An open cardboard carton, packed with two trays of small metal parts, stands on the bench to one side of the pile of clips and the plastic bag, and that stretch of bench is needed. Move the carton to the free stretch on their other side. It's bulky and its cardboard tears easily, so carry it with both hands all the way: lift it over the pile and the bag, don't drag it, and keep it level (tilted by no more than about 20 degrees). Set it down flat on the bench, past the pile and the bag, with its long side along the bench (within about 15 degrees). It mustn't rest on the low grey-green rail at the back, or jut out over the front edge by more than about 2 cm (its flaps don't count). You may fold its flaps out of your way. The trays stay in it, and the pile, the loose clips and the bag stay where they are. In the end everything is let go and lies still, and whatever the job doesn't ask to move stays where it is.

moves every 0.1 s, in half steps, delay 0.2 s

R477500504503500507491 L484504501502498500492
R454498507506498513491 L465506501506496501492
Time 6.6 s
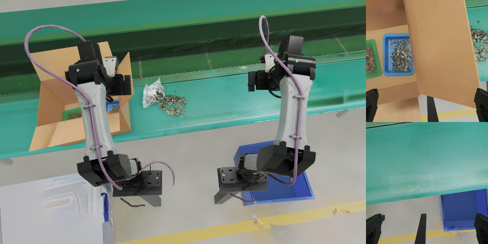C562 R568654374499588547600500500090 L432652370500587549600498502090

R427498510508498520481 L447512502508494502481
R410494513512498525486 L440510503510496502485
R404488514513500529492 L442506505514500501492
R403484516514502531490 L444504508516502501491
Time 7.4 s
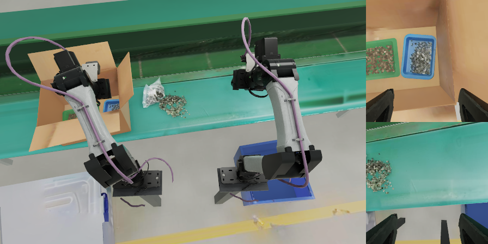C562 R544655377482584551598518506059 L413657370493584553599500514060

R407482519513506527500 L440512513510504500500
R408482521514508525500 L442514513510506500500
R410482523512508523500 L440512513510506500500
R410484525512508523500 L440512513510506500500
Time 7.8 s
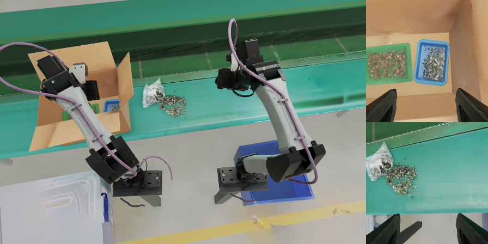C562 R530655378472580553596529508054 L404658370490582556599500516054

R411488530510508522500 L440512513510504500495
R411490530508508520500 L440508513512504500495
R409488529508508520500 L439504513512504500500
R407486529508506520495 L437502512512504500500
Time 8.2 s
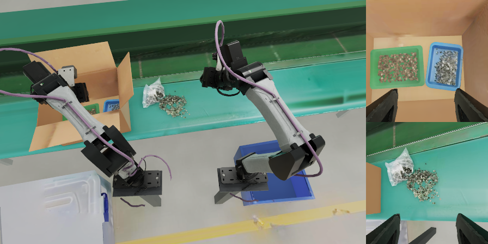C562 R514654380463575555592538509054 L392662370489581558598500519050

R407478529510506520495 L434498514512504502500
R407472531512506521500 L434492516514504503500
R405464531514506521500 L434490514514504503500
R405462531514506521500 L434492514514504503500
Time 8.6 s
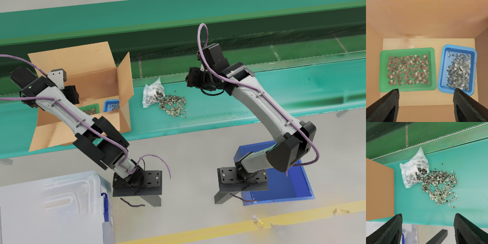C562 R501656382459573555590543509050 L382665370488580558598499521050

R405462531514506521500 L435496512512504502500
R403464530512506521500 L434496514512504502500
R403466528512506521500 L433496512512504502500
R401466528512506521500 L433496512512504502500
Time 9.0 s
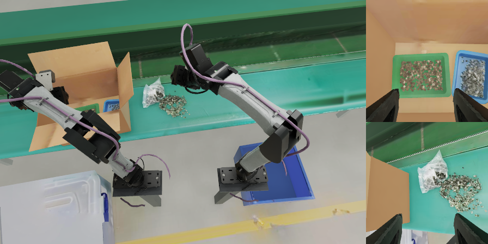C562 R485655385454568557586549511050 L370666371487578561597499522050

R403468526512506521500 L435498510512504502500
R401468526512506521500 L435500512512504502500
R401468526513506519500 L435502512512504502500
R404470524511504518500 L437504510510504502500
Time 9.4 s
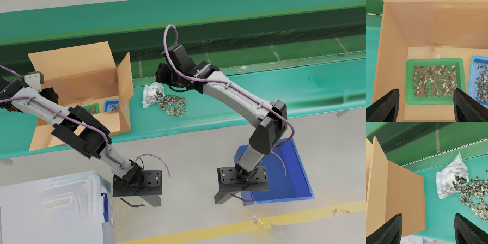C562 R470654387450564558583555512050 L359668371485577562597499524050

R414472522511504516500 L445504510510504500500
R427476521509504516500 L455502510510504500500
R440478517508504514500 L464500509510504500500
R448478515508504512500 L472500509508504500500
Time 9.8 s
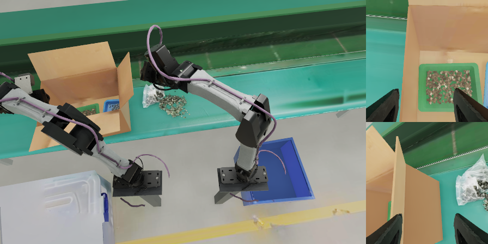C562 R457654390446560560580559513050 L349671372484576563597499525050

R455480512508504512500 L476500510508504502500
R462482509508504510500 L482502509508504500500
R466486510506502509500 L484502507508504500500
R468486510507502507500 L484502507508504500500
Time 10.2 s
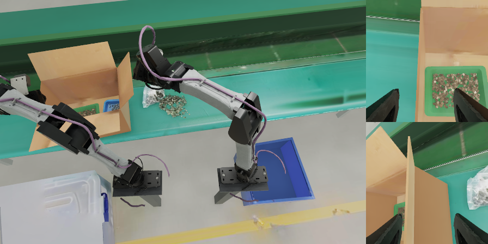C562 R451654391445558560578561513050 L345672373484575564597500525050

R468486510507502507500 L484502507508504500500
R468486508507502507500 L484502507508504500500
R468486506507502507500 L486500508506504499500
R475484505505502507500 L489498506506504499500
